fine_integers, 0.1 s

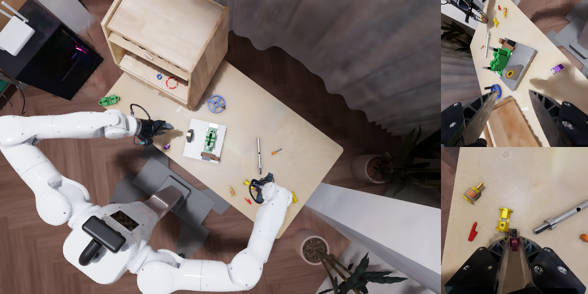R 438 -381 54, -5 16 -99, 99 17 -2, 16. L 393 138 165, 37 -51 -78, -66 44 -60, 57. Camera 429 -148 1280, 4 3 -100, 58 -81 0
43807,-38116,5350,-19338,-22856,-1382,1633,39340,13766,16459,-12522,25723,-9973,5688

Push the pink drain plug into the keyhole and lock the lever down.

44503,-34243,5569,-18780,-23020,-1694,0,39350,13787,16479,-12528,25720,-9974,5752
